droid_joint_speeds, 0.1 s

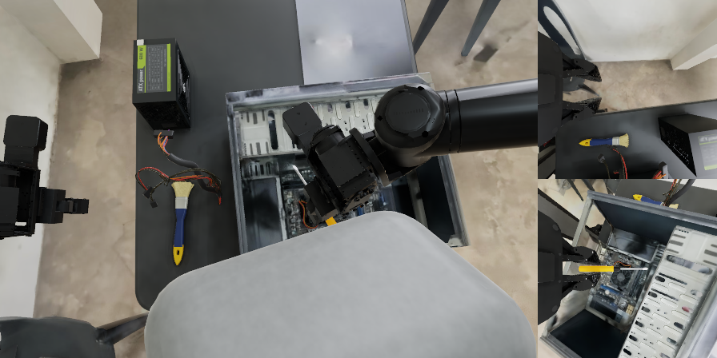R joints -94 -40 113 -124 -162 29 -71, 248 -97 165, -10 -5 -99, 42 -91 1, 15. L joints -85 91 -101 -122 125 52 52, 304 397 145, 18 11 -98, -11 -99 -13, 38. Camera 148 19 887, 24 -2 -97, -7 -100 0

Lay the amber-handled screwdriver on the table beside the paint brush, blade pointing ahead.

[-0.14, 0.16, 0.03, 0.01, -0.14, -0.02, 0.10, 1.00, 0.00, 0.00, 0.00, 0.00, 0.00, 0.00, 0.00, 0.59]
